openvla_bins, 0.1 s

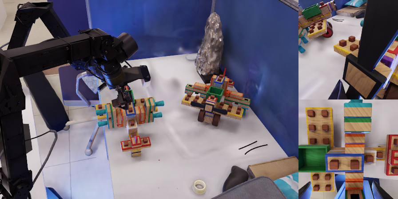R -81 -4 896, 20 59 79, 22 75 -62, 75. L -85 -47 1102, 80 53 -28, -59 60 -54, 0. Camera 740, 0 -78 -63

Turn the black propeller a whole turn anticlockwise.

128 128 128 128 128 128 221 124 129 128 128 128 128 0
